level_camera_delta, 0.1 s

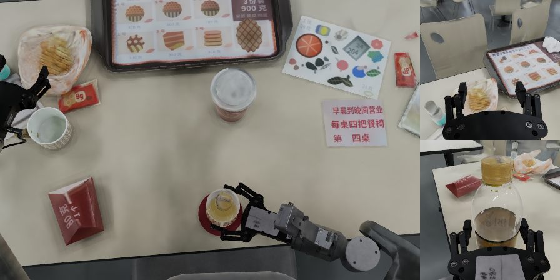R 28 979 118, -93 11 34, 34 0 94, 69. L -322 833 337, 23 26 94, 97 2 -24, 70. Camera 1078, 0 97 25, 100 0 0

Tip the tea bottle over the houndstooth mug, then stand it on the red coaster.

R517495494500500500501
